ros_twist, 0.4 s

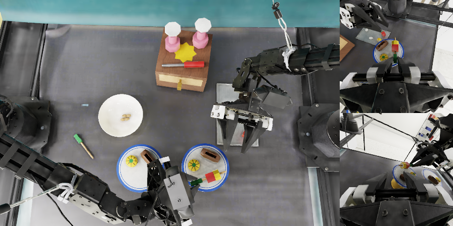R -62 -154 141, -95 19 -26, 9 93 37, 42. L -149 -55 130, 29 -73 -62, -93 -36 -2, 10. Camera -173 1 787, 29 1 -96, 3 -100 -1

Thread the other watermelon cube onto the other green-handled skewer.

right_twist: {linear: {x: -0.006, y: -0.043, z: -0.056}, angular: {x: 0.07, y: -0.54, z: 0.40}}
right_gripper: {position: 0.043}
left_twist: {linear: {x: 0.003, y: 0.001, z: -0.018}, angular: {x: -0.01, y: 0.00, z: 0.01}}
left_gripper: {position: 0.000}
